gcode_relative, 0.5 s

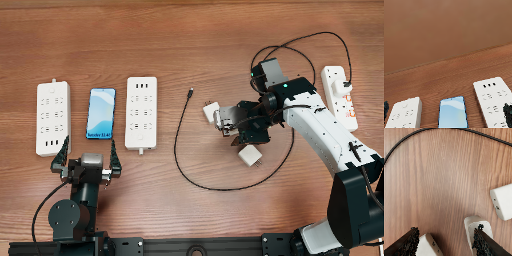R 280 -88 104, -7 46 -88, 100 9 -4, 43. L 242 248 199, 100 -2 -5, -4 -96 -28, 90. Camera 47 29 905, 30 -1 -95, -3 -100 0

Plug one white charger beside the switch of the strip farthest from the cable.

T1 G91 G1 X43.4 Y-30.4 Z-2.4 A0.3 B-0.1 C7.7 S43.1
